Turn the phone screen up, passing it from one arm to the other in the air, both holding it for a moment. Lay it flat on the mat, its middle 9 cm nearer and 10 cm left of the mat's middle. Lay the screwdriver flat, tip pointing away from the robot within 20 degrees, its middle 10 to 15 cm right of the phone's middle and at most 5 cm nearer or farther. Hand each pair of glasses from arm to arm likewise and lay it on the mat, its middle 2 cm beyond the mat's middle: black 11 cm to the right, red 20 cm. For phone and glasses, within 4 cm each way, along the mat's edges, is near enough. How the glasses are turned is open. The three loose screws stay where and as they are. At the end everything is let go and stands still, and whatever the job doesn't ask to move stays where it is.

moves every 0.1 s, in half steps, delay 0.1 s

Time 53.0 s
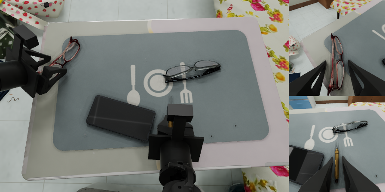C573 R514620273504564576600500496025e572583141 L442621307548570552576496436059e432590171

L500516496
L500500500
L500500500500500500500
hold
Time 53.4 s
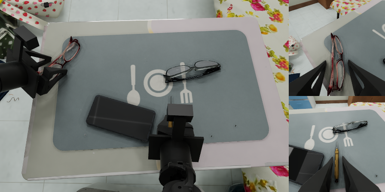C573 R514620273504564576600500496025e572583141 L442621307549570553576496435059e431590171

hold
L500504498500500500495
L500502498500500500495
L500502498500500500491
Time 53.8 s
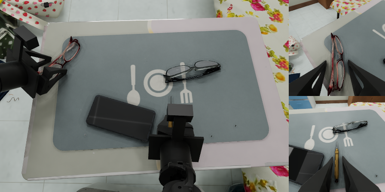C573 R514620273504564576600500496025e572583141 L442621307548570553576496435058e431590171

L502502498500500500491
L502502498500500500491
L502502498500500500491
L502502498500500500491
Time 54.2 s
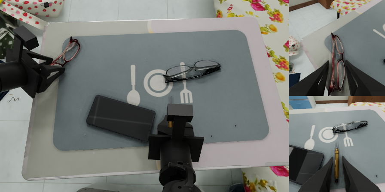C573 R514620273504564576600500496025e572583141 L442621307548570553576496436042e431590171

L502502498498500500491
L502500498498500500491
L502500500500500500491
L502500500500500500495
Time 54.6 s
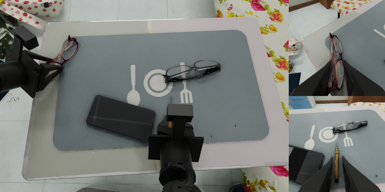C573 R514620273504564576600500496025e572583141 L441621307548570553577497436034e431590171

L500500500500500500495
L500500500500500500495
L500500500500500500505
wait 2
R500476500500500500506 L500476500
R500454498500500500506 L500450500
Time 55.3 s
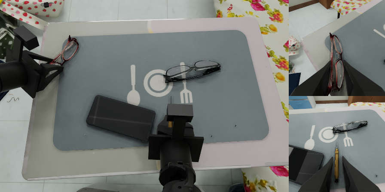C573 R514620273504565576600499496026e572583141 L442621307548570553577496436033e430590171

R494434503502494502500e476504485 L508430497502512500500
R488430503500488502500e477504489 L512420499504522502500
R482448500498478500540 L515442494502530502500
R470462504498468502540 L519460494502536502500
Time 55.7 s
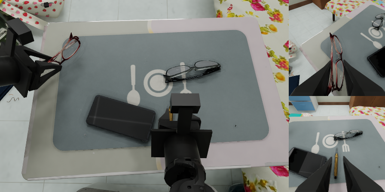C573 R515610275501564577600499499030e569584140 L445613304553571547571494430033e426590171

R481472512498464498527 L527476493504540502500
R492474519500464496508 L527486493504540502500
R484476518500462498500 L525492493502538502500
R479480513500462498500e594468582 L525490493502538502500
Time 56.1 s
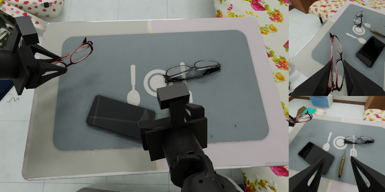C573 R507604275479567571596501528071e581581149 L452608300565570529546494411033e414588178

R484480516500462496500e595460589 L526488495502540502500
R486478520502460496500e592456594 L526488495502540502500
R491476525501462494500 L526488497504538502500
R491478523501462494500 L526488495504538500500e438474556
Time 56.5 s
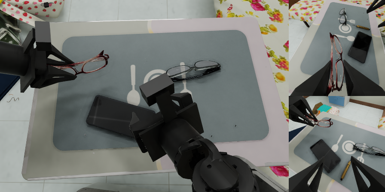C573 R501601276460568562585502553071e597575164 L459607296570571509519494402033e406586186

R488480520502462496500e565446593 L526488495502538500500e432470558
R488480522502464496500e562442595 L517492494502540502500e435468564
R484478522502460496500e554440598 L510488503504534504500
R485476526502458496500e546438601 L515486504504530502500
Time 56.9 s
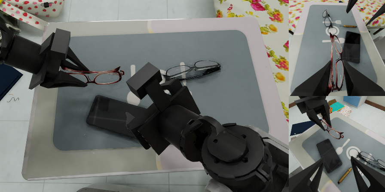C573 R496599277447569549570502572071e606567179 L465608292570570489491494401033e396581195

R483476526502458496500e536440598 L522488499504530500500e463470559
R483480526502460496500e527444593 L528490495502530500500e455464560
R491484523504472496500e521456572 L504490504502520502500
R493488523504480496500e513466557 L488486522506512503500
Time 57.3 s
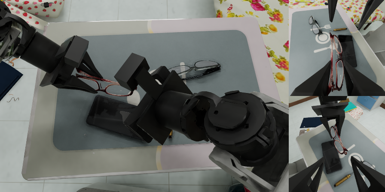C573 R492597278438570536552502585071e611560192 L472607288567569474470493405033e391577204

R495492523504488498500 L501488512504512500500e469470542
R492496519504492500500 L514492500502516500500e465466544
R495504507 L502492504502510502500
R492506501e502488520 L490488521504506502500
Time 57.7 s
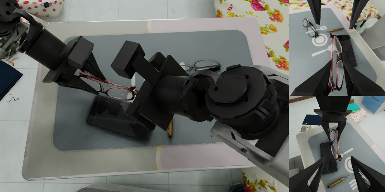C573 R492596282437571532545500589071e613555199 L473607287564570467460493408033e386573211

R490508503500498500500e501488522 L501488512504508500500e478474533
R493506509 L507492507502510500500e472468536
R498496516 L499492508502506502500
R497496506 L492484519
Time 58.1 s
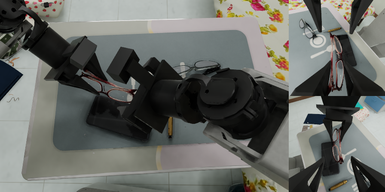C573 R490598281436571530543501590071e613554202 L474607287561570463455493411033e383569215

L496488515
L499494506
L501494506
L501494506
L499496506
L498496504
L500496504
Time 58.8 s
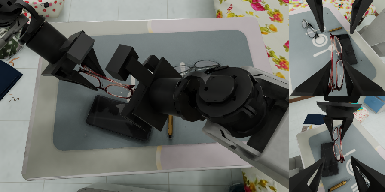C573 R490598282436571530543501590071e612554202 L473606289561570464455494411033e383568216

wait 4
R493508505500498500500
R483518508
R477522511
R473522507
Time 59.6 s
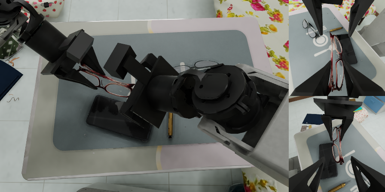C573 R488599284436571531543500590071e611555203 L473605289561570465455494411033e383568216

R477520509e485500526
R479518509498498500500e487496526
R489508509
R491504511
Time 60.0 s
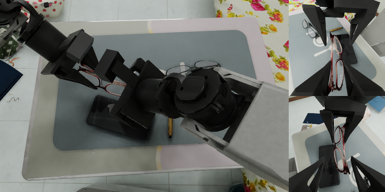C573 R484604284436571529542501591071e608556207 L473605289561570465455494411033e383568217

R491508505
R488512503
R490508501
R492510499e498492514
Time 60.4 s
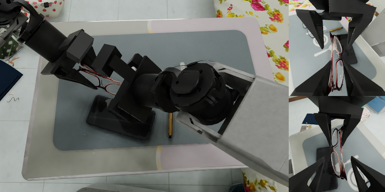C573 R483605286436571530542500591071e606556208 L473605289561570465455494411033e383568217

R492512501e498492516
R493510507
R495502509500500500495
R494500503500500500495
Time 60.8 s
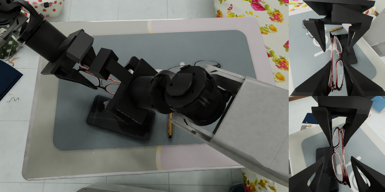C573 R481607286436571529542501591070e606556210 L473605289561570465455494411033e383568217

R498500500500500500491
R500502498500500500491
R500502498500500500491
R500500500500500500491
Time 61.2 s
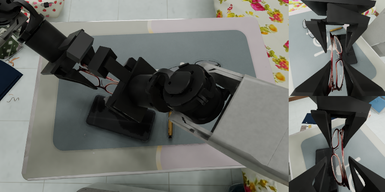C573 R481607287436571529542500591057e605556211 L473605289561570465455494411033e383568217

R500500498500500500491
R500502498500500500491
R500502500500500500491
R500500500500500500491
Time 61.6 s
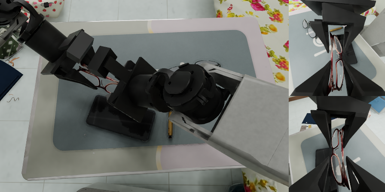C573 R481607287436571529542500591043e605556211 L473605289561570465455494411033e383568217

R500500500500500500491
R500500500500500500491
R500500498500500500491
R500500500500500500491
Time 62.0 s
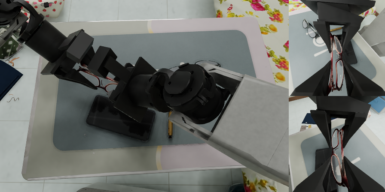C573 R481607287436571529542500591033e605556211 L473605289561570464455494411033e383568217

R500500500500500500495
R500500502500500500495
R500500502500500500495
R500500500500500500505
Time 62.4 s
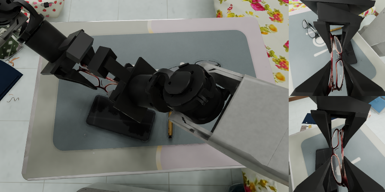C573 R481607287436571529542500591033e605556211 L473605289561570464455494411033e383568217

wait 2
L500500500500500500526
L500500500500500500526
L500500500502500500517
hold
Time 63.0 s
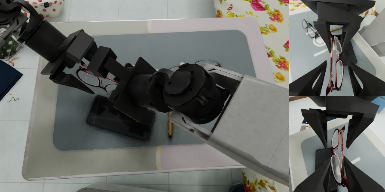C573 R481607287436571529542500591032e605556211 L473605289561570464455494411057e383568217

hold
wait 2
R525500503500508500500 L485484508
R549500506500516500500 L470466516
R571502508498524500500 L458464521e456460521
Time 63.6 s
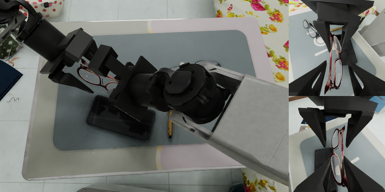C573 R482606288436570532544500590033e606556209 L472604290562571465456495411058e382567217

R585510506498526498500 L456468519e450452524
R582514510499524494500 L454478516
R593514521503528492500 L451486512
R591508518500526496500 L454496505e462466506
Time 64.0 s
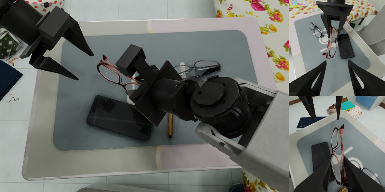C573 R494606288442570540557501582033e612555201 L466596295562571467456497410059e375561220

R559504503498518500500 L468500504e463464510
R556508495498518500500 L462502502498500502532
R564506498498522500500 L457490515500498500532
R546502497498514500500 L471492509500498500519
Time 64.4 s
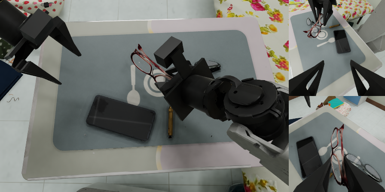C573 R509607292450571549570499572033e617553194 L459597294561571465455495411079e369555221

R553504502498514500500 L472500505e473470507
R563502505498520500500 L466500502e468464506
R571502504500524500500 L455498509
R570508498498522500500 L452496516
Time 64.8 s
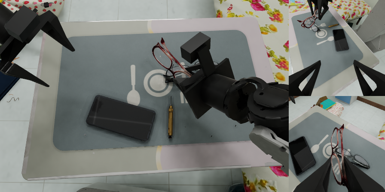C573 R518606294455570555577500564033e620552189 L455597294562570464455495411089e365551221

R566508498498520500500 L461498509
R563504501498518500500 L466500502e476472503
R557502501500518500500 L468502502e474468505
R557502501500518500500 L462500506
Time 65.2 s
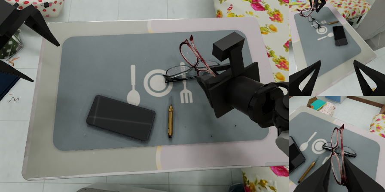C573 R533607295464570561586500550033e624549183 L447596295562570465455495411089e361547220

R552504500498516500500 L465496510
R550504500498516498500 L471496507
R549504502500516498500 L474502503
R547506503498516500500 L474502503e484476504
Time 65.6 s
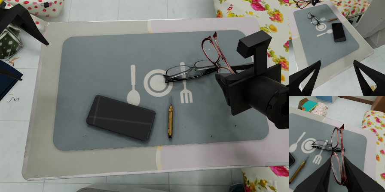C573 R543607296472571565592499540033e627547179 L441596297562571466456496411089e358543220

R544508501498514500500 L482502500e485476506
R542508501500512500500 L486498504
R542510501500512500500 L495494507
R540514501498512500500e500504482 L500498504
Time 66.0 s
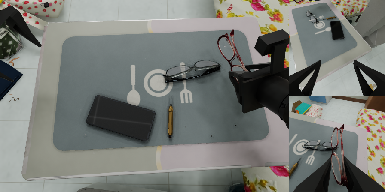C573 R551607297478570568595500531033e628545176 L437596297561571465456494411089e355540220

R534518502498512500500e496508484
R528524499498510500500 Le495486509
R513532492 Le493484509
R505534493 L498496502
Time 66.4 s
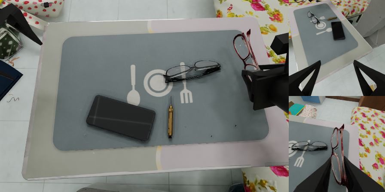C573 R558609298484570569597499524033e628545174 L438596297562571466456495410089e355540221

R500532496 L495494505
R498526498
R498518500 L502504496
R500516500
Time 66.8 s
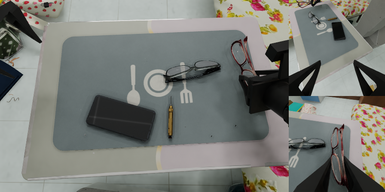C573 R559615297484571569597500523033e627547174 L438595298562571466456496410089e355538222

R500516500 Le495486509
R498516498 Le495484509
R498516496 L497496506
R498516498 L499496506
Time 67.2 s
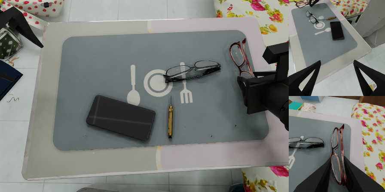C573 R559618298484571569597499523033e626548174 L438596296561571465455494411089e354537222

R500512498
R498506498500502500518 L502504496
R498502498500502500518
R498502498500500500512
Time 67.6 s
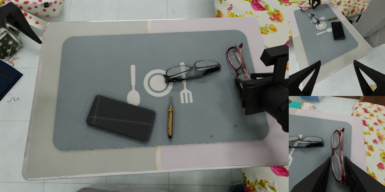C573 R559620297484571569597500523038e626549174 L438596297562571466456495410089e354537222

hold
hold
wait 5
R500476500500500500505
R500452500500500500505
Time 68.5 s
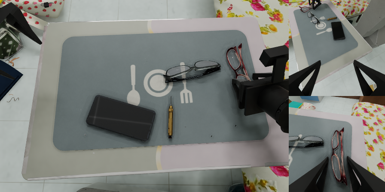C573 R559620297484571569597499523049e626549174 L438596297562571466456495410089e354537222

R506420499
R520400502
R542402497500500498536
R558406497500500498536e542436479
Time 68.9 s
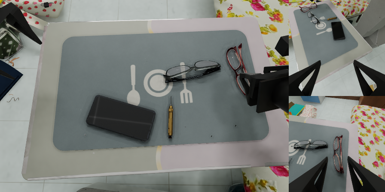C573 R559608296483571568597501523054e629544173 L438596297562571466456495410089e354537222

R556434495500500498522e534446478
R543458493
R516496484
R499500490
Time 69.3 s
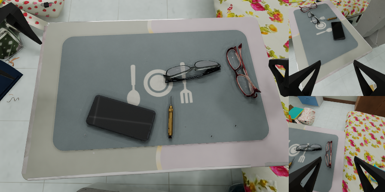C573 R571592297486570570598498522089e636533170 L438596297562571466456495410089e354537222

R498500498
hold
hold
hold
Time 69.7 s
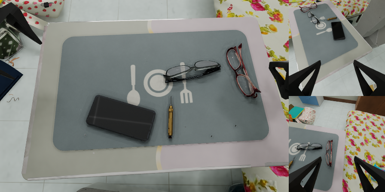C573 R570592296485571569597499522089e637532169 L438596297562571466456495410089e354537222

hold
hold
hold
hold
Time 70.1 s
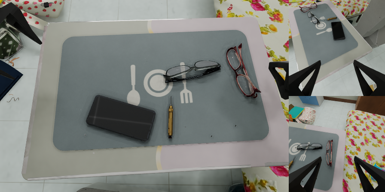C573 R570592296485571569597499522089e637532169 L438596297562571466456495410089e354537222

hold
hold
hold
hold
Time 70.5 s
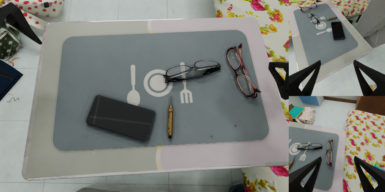C573 R570592296485571569597499522089e637532169 L438596297562571466456495410089e354537222

done
